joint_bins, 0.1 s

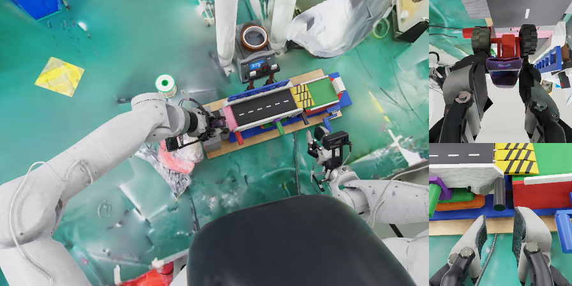R joints -25 -11 -38 -110 5 22 -58, 356 -346 103, 96 11 -25, 8 -99 -12, 26. L joints -7 -64 21 -85 -166 28 24, 433 -38 191, 1 -61 -79, 100 0 1, 28. Camera 193 25 1044, 21 -5 -98, -25 -97 0

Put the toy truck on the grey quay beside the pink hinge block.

128 128 128 128 128 128 128 56 135 128 117 131 131 129 138 0
